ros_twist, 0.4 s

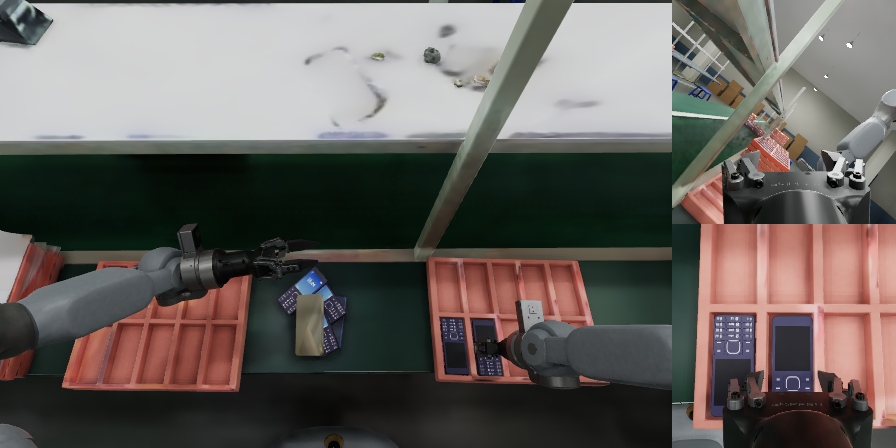R 334 -365 51, 19 -1 -98, -4 -100 0, 65. L 461 38 329, 11 -99 12, -77 -1 64, 75. Camera 155 3 1024, 47 -1 -88, -1 -100 1

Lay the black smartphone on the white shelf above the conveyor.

right_twist: {linear: {x: -0.062, y: 0.054, z: 0.106}, angular: {x: 0.00, y: 0.00, z: 0.00}}
right_gripper: {position: 0.071}
left_twist: {linear: {x: 0.000, y: 0.000, z: 0.000}, angular: {x: 0.00, y: 0.00, z: 0.00}}
left_gripper: {position: 0.076}
